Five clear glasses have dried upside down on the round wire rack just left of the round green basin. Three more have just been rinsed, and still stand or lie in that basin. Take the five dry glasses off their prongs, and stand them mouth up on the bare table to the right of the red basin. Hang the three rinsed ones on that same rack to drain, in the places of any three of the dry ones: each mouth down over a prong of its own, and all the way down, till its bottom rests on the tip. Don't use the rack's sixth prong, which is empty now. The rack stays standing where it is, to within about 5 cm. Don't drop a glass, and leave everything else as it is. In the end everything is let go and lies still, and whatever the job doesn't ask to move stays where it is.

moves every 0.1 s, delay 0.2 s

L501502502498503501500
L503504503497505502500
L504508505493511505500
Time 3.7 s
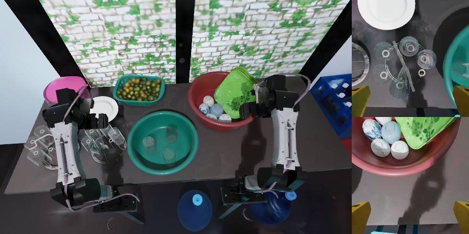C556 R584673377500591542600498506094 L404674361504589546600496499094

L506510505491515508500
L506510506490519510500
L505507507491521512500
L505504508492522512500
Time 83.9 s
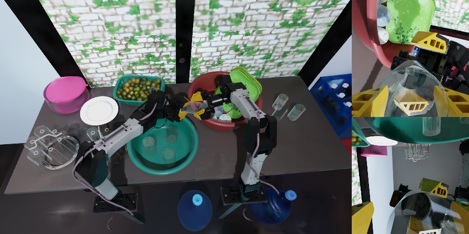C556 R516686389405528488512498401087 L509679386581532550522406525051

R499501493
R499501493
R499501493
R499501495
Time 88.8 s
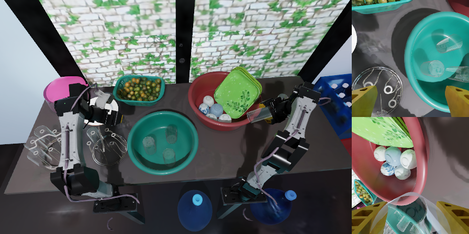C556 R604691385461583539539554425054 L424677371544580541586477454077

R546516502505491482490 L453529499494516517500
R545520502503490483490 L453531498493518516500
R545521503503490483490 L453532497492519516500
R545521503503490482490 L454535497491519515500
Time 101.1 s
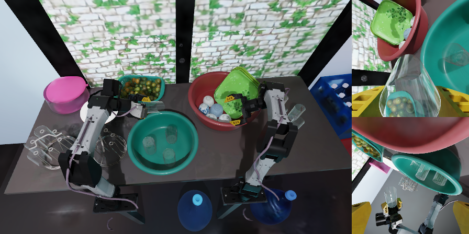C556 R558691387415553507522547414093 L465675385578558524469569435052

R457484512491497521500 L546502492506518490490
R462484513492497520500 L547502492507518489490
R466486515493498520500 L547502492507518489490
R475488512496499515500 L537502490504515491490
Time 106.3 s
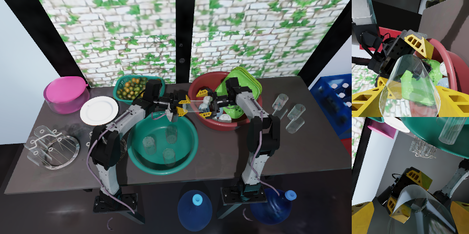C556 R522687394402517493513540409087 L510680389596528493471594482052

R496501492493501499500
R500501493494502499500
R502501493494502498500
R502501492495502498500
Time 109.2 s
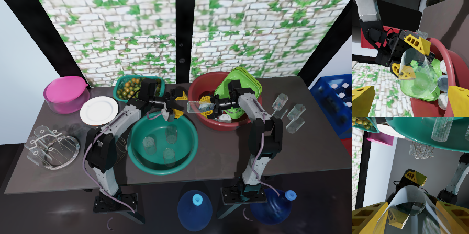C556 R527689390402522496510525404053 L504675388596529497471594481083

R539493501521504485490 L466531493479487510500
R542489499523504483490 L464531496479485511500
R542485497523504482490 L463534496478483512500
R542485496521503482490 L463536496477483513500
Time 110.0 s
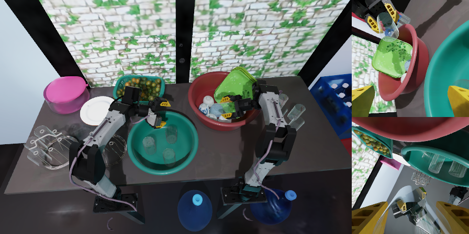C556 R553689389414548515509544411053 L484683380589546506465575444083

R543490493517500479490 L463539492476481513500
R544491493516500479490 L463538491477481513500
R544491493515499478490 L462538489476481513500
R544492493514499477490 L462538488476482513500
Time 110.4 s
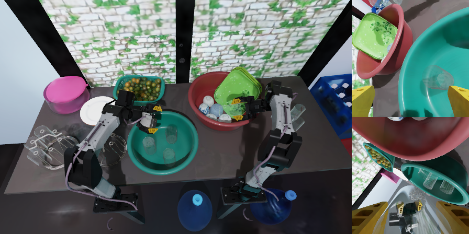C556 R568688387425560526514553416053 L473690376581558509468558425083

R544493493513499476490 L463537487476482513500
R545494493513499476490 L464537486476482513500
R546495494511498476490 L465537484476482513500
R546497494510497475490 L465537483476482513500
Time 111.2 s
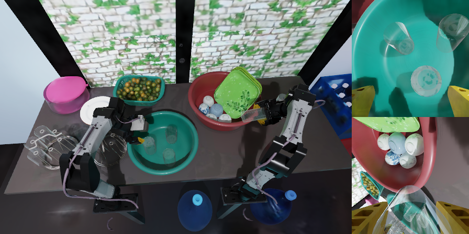C556 R596689382455580540533557424053 L455703368563578506487517402083

R532509497501496483490 L488530493484491506500
R532513498499495484490 L491528493486494505500
R535517499498495483490 L493525493488496503500
R542522502497495480490 L494523493488497503500
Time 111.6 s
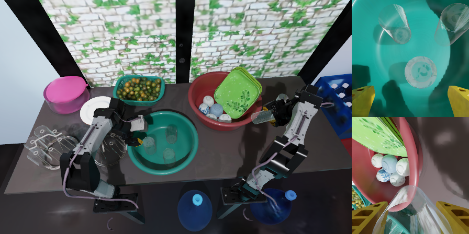C556 R608690382471585544545553428053 L452706367557582505495509401083

R544527501495495480490 L494523492489497502500
R544531503493495480490 L495522493489497502500
R544533504492494480490 L495517495492498502500
R541533504492494481490 L497509498495498501500
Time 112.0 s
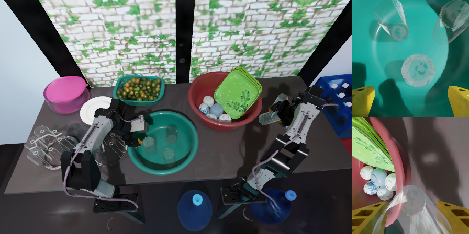C556 R619694384486588545556545430053 L451709366556583502497504400083

R537536506491493482490 L498504499
R533539508490492481490 L499502499
R529538509490492483490
R525539508489492484490
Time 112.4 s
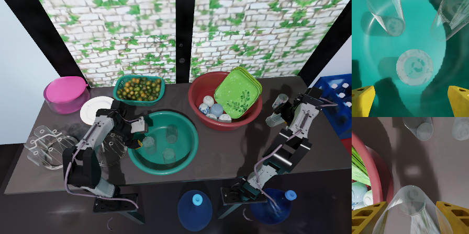C556 R630702388500591542566532432053 L450712365555583499499499400083

R521537509490491485490
R517535509490491486490
R515531506490493488490
R512527505491494489490
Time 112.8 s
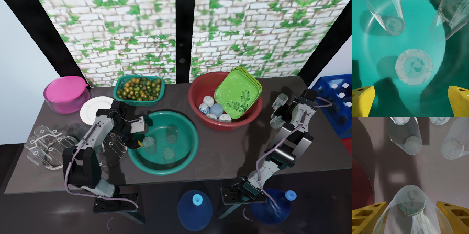C556 R638711392511592539574518435053 L450712365555583498499498400083

R510523504493495490490
R508520503493495492490
R507518502493496493490
R507517502494496493490
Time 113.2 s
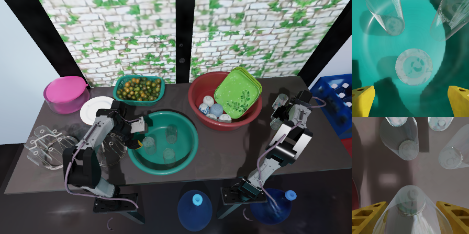C556 R640717395517592536578510439053 L450712365555583498499498400083

R507517503494497494490
R506517502494497494490
R506517502494497494490
R505514501494497495490
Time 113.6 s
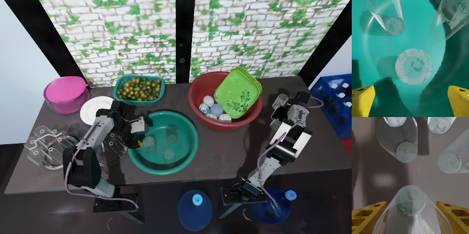C556 R641720396520591536580506440053 L450712365555583498499498400083

R504511500494498496490
R504510499495498496490
R504508500495498496490
R504508500495498497490
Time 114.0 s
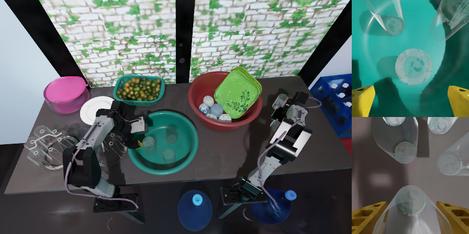C556 R642721397521591535581504441053 L450712365555583498499498400083

R503508500495498497490
R503506500497499497490
R503500500
R503498500
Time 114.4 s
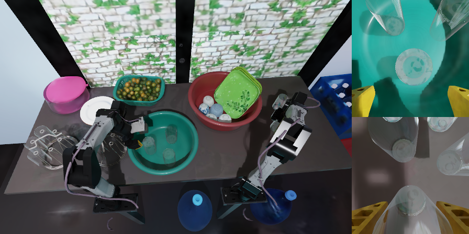C556 R642724397522592532581501442053 L450712365555583498499498400083

R502498501
R501498501
R501498502
R500498501
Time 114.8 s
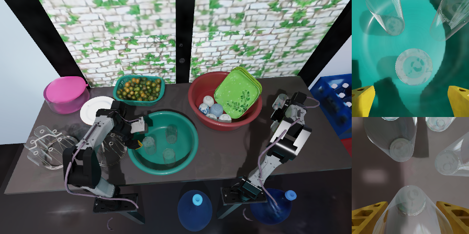C556 R642724397523592531582499442053 L450712365555583498499498400083

hold
R500507501501500499490 L508512499
R501514502501500498490 L515522498
R498521499499500498490 L518525498
R496521494497500500490 L516517498500500500500
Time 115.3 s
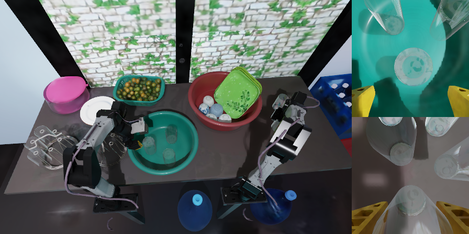C556 R643723398525591534582499442053 L451715365555583498499498400083

R496519494497500501490 L511515500
R497517495497500501490 L509514501
R498516495497500501490 L509514501
R497516495497500501490 L508512501499499501500
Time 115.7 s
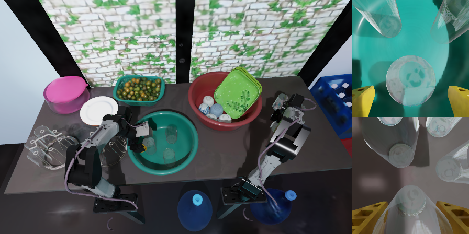C556 R643727399527590534582497442053 L455721364556583498499499400083

R497515495497500501490 L507510502
R497514495497500502490 L506509502
R497514495497500502490 L505509502
R497514495 L505508502
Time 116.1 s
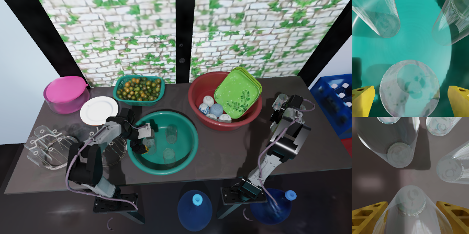C556 R643729399528590534582497442053 L456726364556583498500497400083

R497514495 L505508502
R497512495 L505505502
R496511495 L504503501
R497510495 L503501502
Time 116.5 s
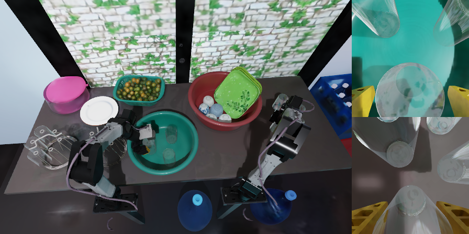C556 R643730399527590534582497442053 L457728365556583497500497400083

R497510495 L502501502
R497510495 L502500503
R497508496 L502501503
R498505497 L502500502
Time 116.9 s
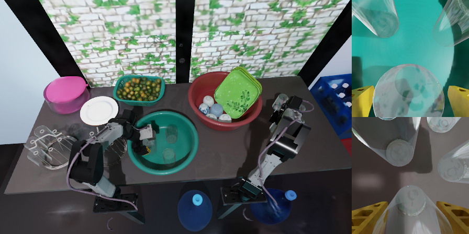C556 R643731398527590533582497442053 L458728364556583497500496400083

R499502498
R499502498
R499502498
R499502498
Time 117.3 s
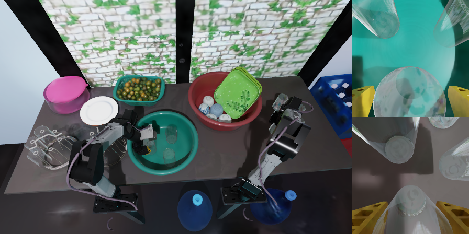C556 R643732398526591532582497442053 L458729365555583498500497400083

R499502498
R499502498
R499502498
R500500500500500500532 L500499501501499499460
R502497502501500500532 L500499501501499499460
R502493502501500499524 L500500499500500500460
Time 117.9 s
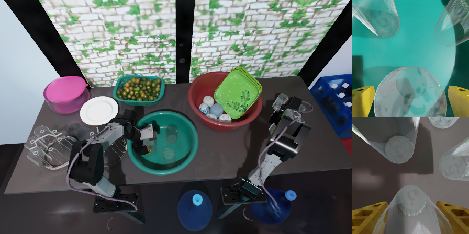C556 R643732398526591532582497442056 L458729365555583498500498400072

R503488503 L499500498500500500460
R500470500502500498500 L500488501501500499460
R497452496503500498500 L500475503503500499460
R494431495506499497500 L498457504502498496490
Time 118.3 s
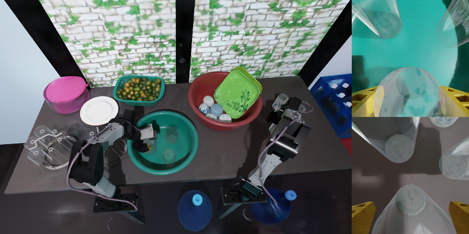C556 R642733397526592531582497443084 L458729365555583499501498400061

R493415498511498495500 L497440508503495493490
R484424497511495496500 L497430514506493490490
R475442494510493498500 L497428515506491487490
R471458493508492500500 L498435511504492487490
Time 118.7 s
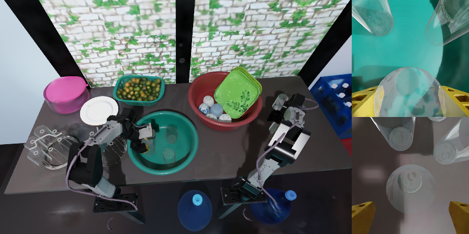C556 R638720391525592530582496443084 L457722362555583494503491400061

R464468494506490501500 L494439510504491487490
R459475493505489502500 L490439511505490487490
R458477495504489503500 L488439511506490488490
R456478495504489503500 L485440510508489489490
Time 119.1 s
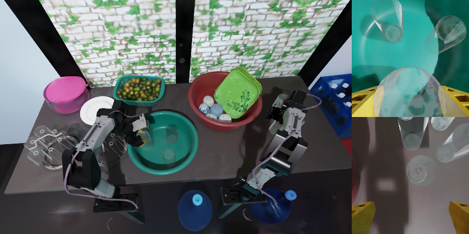C556 R630708389523590536586498449084 L453708364561579498512488401061

R455480497504489503500 L482441510509489490490
R455483497504489503500 L481444508509489491490
R456485497504490503500 L478446508510488493490
R455487497503490503500 L475448507510488494490
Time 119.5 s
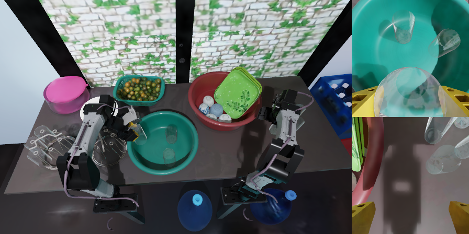C556 R616704387517590540592500461084 L446696366565575507524487404061

R456488497502490504500 L474449506510488495490
R456490497502491504500 L472451505511488496490
R455491496501491504500 L469454504512488498490
R457491495501492503500 L470457503512488498490
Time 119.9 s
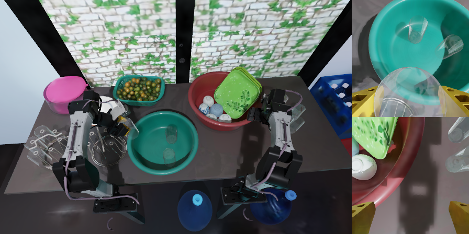C556 R602702387511590542596501474084 L437686367565574518538489408061

R458491495501492503500 L468460502511488500490
R458492495501492503500 L466463501510488501490
R459493495500492503500 L465467502510489502490
R460494495500492502500 L463471501509489503490
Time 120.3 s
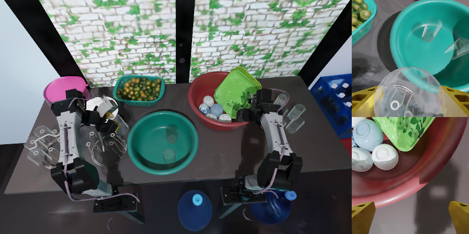C556 R586702387503591542599503487084 L425678368561573530552492415061

R459495496500492501500 L461474500508489504490
R461495497500493501500 L461477500507490504490
R462495497499493501500 L460483500506491505490
R462495497499494501500 L458486499505491506490
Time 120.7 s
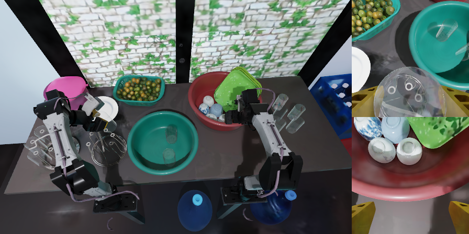C556 R571702387496591541600504502084 L412672367553573542565496424061

R462494499499494501500 L459488499505492506490
R461492501501494501500 L459493499504493506490
R460490502502494501500 L460499500502495505490
R460488503503494501500 L461502500501496504490
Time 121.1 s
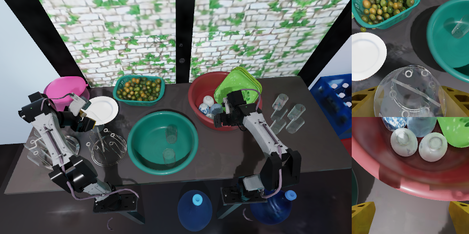C556 R557704384492593537599503514084 L399672366545575549574499433061

R459487504503494501500 L469510504500499503490
R458488505504494502500 L477517507500502502490
R459488505504495502500 L482521509500504501490
R458489505504495502500 L488518506500503500490
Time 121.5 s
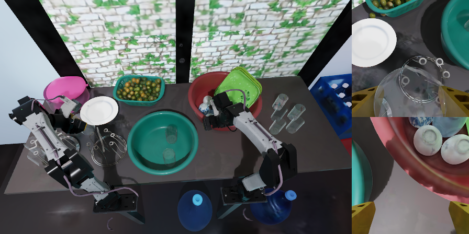C556 R543706383489593534597502526084 L388677367541577548578497437061

R457489505504495502500 L493515503
R458489505504495502500 L496509502
R457490505504496502500 L498503501
R456491506504496503500
